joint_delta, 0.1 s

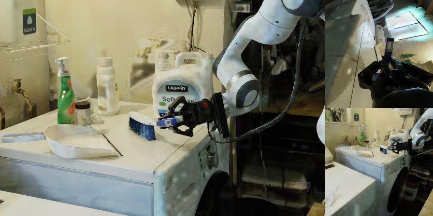R joints -15 7 -9 -139 92 97 -43, 539 31 76, 49 86 -13, 28 -1 96, 24. Camera -143 1082 444, 53 -81 -25, -84 -55 0

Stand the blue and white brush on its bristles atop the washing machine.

R500500500500500500500526
